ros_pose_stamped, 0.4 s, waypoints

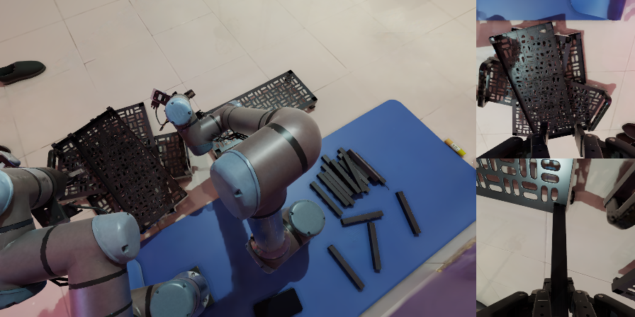R 643 -84 187, 69 -17 -71, -5 96 -28, 22. L 377 290 421, 45 2 -89, 1 100 3, 36. Camera -2 24 1003, 34 -20 -92, -51 -86 0
right_pose: {position: {x: 0.6429, y: -0.0842, z: 0.1875}, orientation: {x: -0.077, y: 0.921, z: -0.121, w: 0.363}}
right_gripper: {position: 0.0215}
left_pose: {position: {x: 0.3774, y: 0.2901, z: 0.4214}, orientation: {x: 0.009, y: 0.972, z: 0.012, w: 0.233}}
left_gripper: {position: 0.0362}

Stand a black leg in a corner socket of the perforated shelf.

right_pose: {position: {x: 0.6332, y: -0.0951, z: 0.1913}, orientation: {x: -0.049, y: 0.908, z: -0.078, w: 0.410}}
right_gripper: {position: 0.0000}
left_gripper: {position: 0.0364}
